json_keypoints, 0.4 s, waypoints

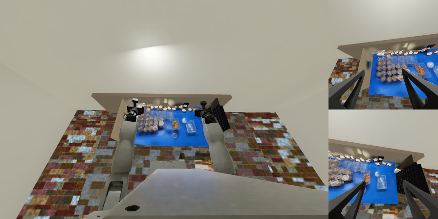R 585 -281 662, 76 -8 -65, 2 -99 15, 89. L 600 304 682, 79 9 -61, -1 -99 -16, 89. Base. Camera 160 58 1399, 50 0 -86, 0 -100 0
{"right": {"points": [494.1, -271.3, 739.1, 584.0, -227.5, 653.3, 586.3, -335.1, 670.0]}, "left": {"points": [505.8, 293.5, 755.3, 599.5, 250.1, 673.4, 601.0, 358.0, 690.9]}, "base": [0.0, 0.0, 0.000]}

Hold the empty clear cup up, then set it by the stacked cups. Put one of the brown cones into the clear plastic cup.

{"left": {"points": [505.8, 293.7, 755.3, 599.5, 250.3, 673.4, 601.0, 358.2, 690.9]}, "base": [19.6, 1.1, -0.002]}
